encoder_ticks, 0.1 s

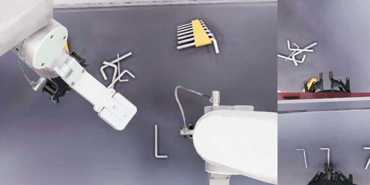R joints 82 27 -112 -98 -28 -10 61, 383 -88 11, 17 0 -99, 1 100 0, 3. L joints -101 27 127 -78 -21 7 -62, 468 157 63, 1 1 -100, -80 60 0, 14. Camera 287 4 720, 24 4 -97, -1 -100 -4
2981,2360,772,932,1731,1937,2740,3,903,2361,3491,1156,1813,2132,1343,14

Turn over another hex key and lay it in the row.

2990,2359,769,926,1733,1943,2747,16,930,2371,3443,1156,1683,2417,1370,15
